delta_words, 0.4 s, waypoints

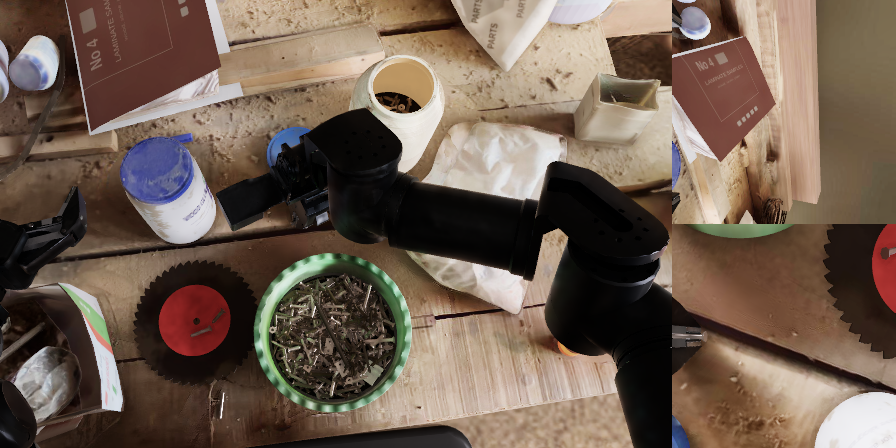R -50 882 276, -15 99 -8, -46 0 89, 4. L -320 616 240, 20 27 94, 98 -3 -20, 107. Camera 898, 0 96 29, 100 0 0

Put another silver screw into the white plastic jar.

R right 34 up 157 away 30 tipaway 6 tipright 3 close 4
